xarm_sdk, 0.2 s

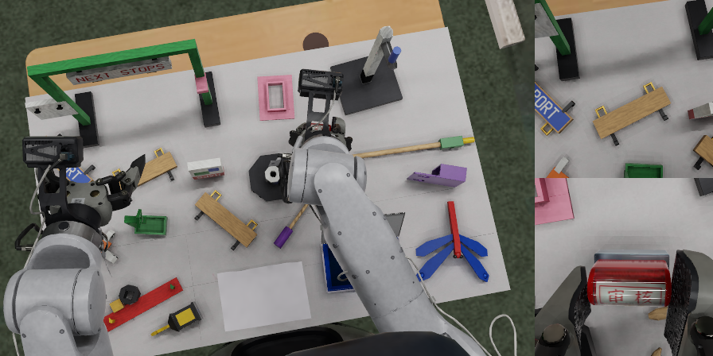R 482 -110 65, 49 -12 -86, -27 -96 -2, 42. L 453 233 259, 80 -14 -58, -15 -99 3, 121. Camera 225 27 1186, 17 -3 -99, -17 -98 0
right.set_servo_cartesian([482.5, -109.5, 65.5, -178.7, -30.5, -16.1])
right.set_gripper_position(297)
left.set_servo_cartesian([452.6, 233.3, 258.8, 176.8, -54.6, -6.1])
left.set_gripper_position(850)

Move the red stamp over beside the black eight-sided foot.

right.set_servo_cartesian([486.0, -110.7, 64.8, -179.7, -30.0, -15.4])
right.set_gripper_position(138)
